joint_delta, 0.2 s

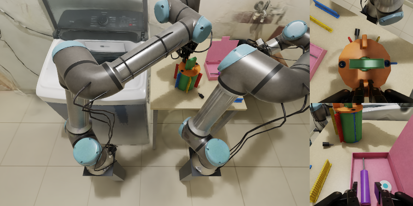R joints 40 -74 79 -57 -64 29, 470 -471 954, -3 71 -70, 100 4 -1, 36. L joints 35 -69 59 -79 -100 -84, 435 -166 1035, -15 -9 -98, -50 87 0, 10. Camera -184 3 1611, 52 -1 -85, 0 -100 2

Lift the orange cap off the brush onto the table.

R500500500500500500499 L500501496503500499490
